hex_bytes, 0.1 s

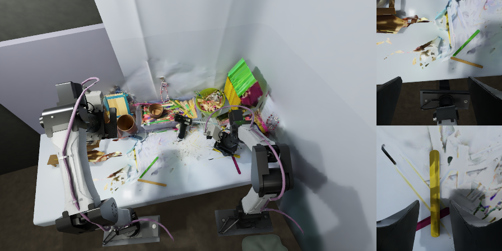R 169 893 413, -36 93 12, 32 0 95, 39. L -306 618 343, -4 89 46, 99 -1 11, 87. Camera 920, -1 85 53, 100 1 0

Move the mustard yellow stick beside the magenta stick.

8038048288008008008B3800800800800800800000
